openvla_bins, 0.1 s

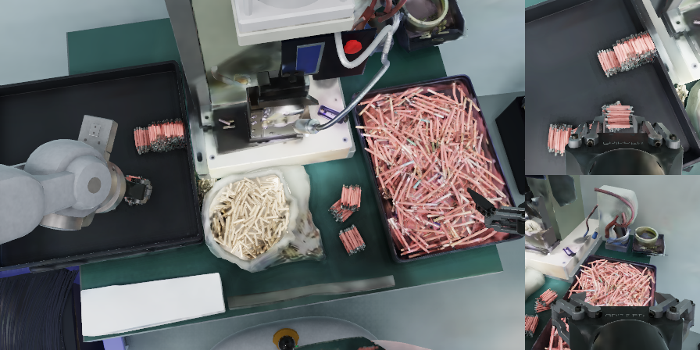R 359 -2 884, -37 -53 76, 90 -42 13, 102. L -218 22 980, 6 5 100, 98 20 -7, 41. Camera 1012, 0 -30 -95

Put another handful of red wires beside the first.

128 128 128 128 128 128 255 129 128 128 128 128 128 65
